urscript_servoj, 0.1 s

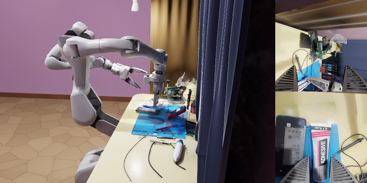R joints 14 -7 -119 -73 14 22 57, 464 104 32, -7 18 -98, 17 97 17, 51. L joints 154 -16 -14 -163 -99 21 26, 360 250 148, 92 -3 -38, 38 -1 93, 119. Camera 530 -1766 802, -10 93 -34, 99 10 0
servoj([0.2456, -0.1304, -2.0788, -1.2734, 0.2401, 0.3840, 0.9957]) # right
rq_move(147) # right
servoj([2.6833, -0.2835, -0.2413, -2.8478, -1.7208, 0.3737, 0.4476]) # left
rq_move(2) # left

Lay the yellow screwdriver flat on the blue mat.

servoj([0.3567, -0.1920, -2.0804, -1.4338, 0.2244, 0.2816, 0.9914]) # right
rq_move(144) # right
